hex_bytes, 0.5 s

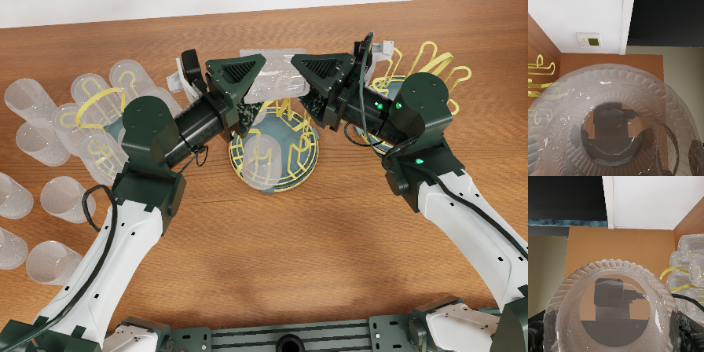R 41 566 362, -86 0 52, 1 100 2, 68. L -19 564 352, 77 -1 64, -1 -100 0, 93. Camera 903, -2 94 34, 100 2 0

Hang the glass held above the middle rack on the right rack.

96F80E5C97097DF72FB4E86774F4EC95D883857000
